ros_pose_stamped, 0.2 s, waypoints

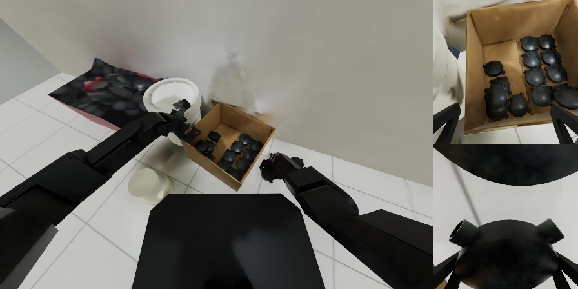R 450 -295 30, -18 6 -98, -57 -82 6, 89. L 568 141 372, 50 -50 -70, -72 -70 -1, 99. Base. Camera 220 25 797, 51 1 -86, -1 -100 -1
right_pose: {position: {x: 0.4504, y: -0.2949, z: 0.0299}, orientation: {x: -0.948, y: 0.302, z: 0.096, w: 0.000}}
right_gripper: {position: 0.0891}
left_pose: {position: {x: 0.5682, y: 0.1412, z: 0.3720}, orientation: {x: 0.849, y: -0.362, z: 0.357, w: 0.144}}
left_gripper: {position: 0.0988}
base: {forward: 0.0000, left: 0.0000, turn_left: 0.000}

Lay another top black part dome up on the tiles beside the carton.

right_pose: {position: {x: 0.4474, y: -0.2960, z: 0.0289}, orientation: {x: -0.948, y: 0.303, z: 0.099, w: -0.001}}
right_gripper: {position: 0.0480}
left_pose: {position: {x: 0.5683, y: 0.1413, z: 0.3720}, orientation: {x: 0.849, y: -0.362, z: 0.357, w: 0.144}}
left_gripper: {position: 0.1000}
